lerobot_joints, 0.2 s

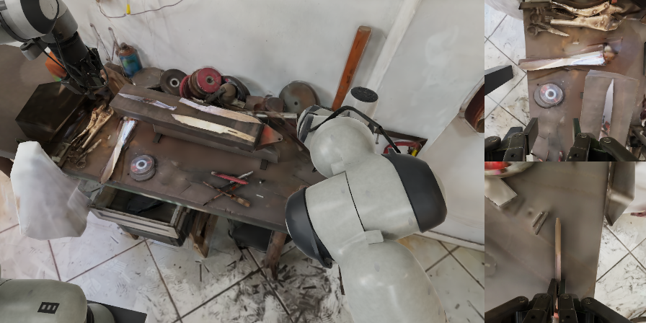R joints -133 -48 140 -103 42 134 -14, 631 -236 16, 0 -1 -100, -3 -100 1, 6. L joints 11 8 4 -106 -9 110 -68, 566 478 302, -1 -13 -99, 100 -5 0, 44. Camera 0 -55 957, 53 11 -84, 20 -98 0
{"right_j1.pos": -133.3, "right_j2.pos": -48.1, "right_j3.pos": 139.9, "right_j4.pos": -103.4, "right_j5.pos": 42.3, "right_j6.pos": 134.3, "right_j7.pos": -13.7, "right_grip.pos": 7, "left_j1.pos": 11.4, "left_j2.pos": 7.6, "left_j3.pos": 4.4, "left_j4.pos": -105.9, "left_j5.pos": -9.0, "left_j6.pos": 110.5, "left_j7.pos": -67.7, "left_grip.pos": 50}

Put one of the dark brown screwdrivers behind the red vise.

{"right_j1.pos": -133.3, "right_j2.pos": -47.2, "right_j3.pos": 139.9, "right_j4.pos": -104.2, "right_j5.pos": 42.3, "right_j6.pos": 134.4, "right_j7.pos": -13.9, "right_grip.pos": 0, "left_j1.pos": 11.4, "left_j2.pos": 7.6, "left_j3.pos": 4.4, "left_j4.pos": -105.9, "left_j5.pos": -9.0, "left_j6.pos": 110.5, "left_j7.pos": -67.7, "left_grip.pos": 50}
